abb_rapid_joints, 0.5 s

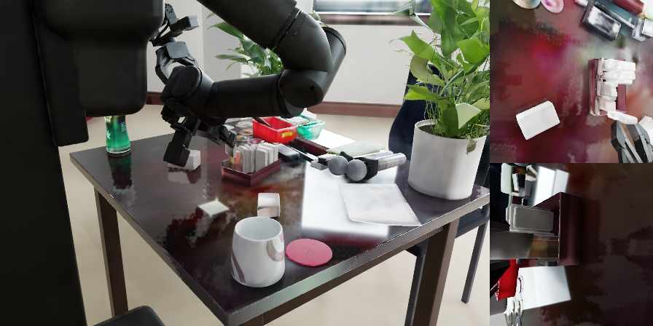R joints -52 -33 115 -126 109 8 83, 263 9 117, 74 23 -64, -31 95 -2, 30. L joints 42 76 30 -143 26 50 -50, 288 272 213, 11 -41 -90, -96 -28 1, 106. Camera -310 -865 475, 54 75 -37, 81 -59 0
T_ROB_R: MoveAbsJ [-51.7,-33.0,115.5,-126.0,108.7,8.3,83.0], vmax, fine, tool0;
T_ROB_R: g_MoveTo 29.8;
T_ROB_L: MoveAbsJ [42.3,76.4,29.7,-142.7,26.3,50.1,-49.6], vmax, fine, tool0;
T_ROB_L: g_MoveTo 106.1;

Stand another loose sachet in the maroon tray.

T_ROB_R: MoveAbsJ [-46.4,-31.3,115.1,-116.9,111.9,10.5,77.7], vmax, fine, tool0;
T_ROB_R: g_MoveTo 23.2;
T_ROB_L: g_MoveTo 106.5;
